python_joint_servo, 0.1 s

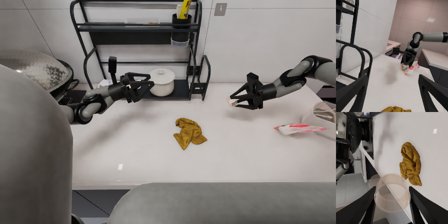R joints -49 52 -44 -68 84 71 -53, 504 -202 154, 8 90 -42, 5 -43 -90, 43. L joints -54 63 -80 -92 92 -35 -61, 503 124 249, 31 -93 18, -94 -26 23, 69. Torso joints 636. Base. Camera 62 58 550, 69 0 -72, 0 -100 0
right.servo_j([-0.864, 0.900, -0.776, -1.191, 1.468, 1.232, -0.925])
right.gripper.move(0.043)
left.servo_j([-0.936, 1.100, -1.393, -1.607, 1.604, -0.610, -1.056])
left.gripper.move(0.069)
torso.move(0.636)
base.move(0.000, 0.000, 0.000)

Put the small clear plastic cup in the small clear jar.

right.servo_j([-0.821, 0.865, -0.776, -1.196, 1.613, 1.233, -0.938])
right.gripper.move(0.038)
left.servo_j([-0.915, 1.080, -1.332, -1.637, 1.563, -0.601, -1.022])
left.gripper.move(0.070)
base.move(0.000, 0.000, -0.001)
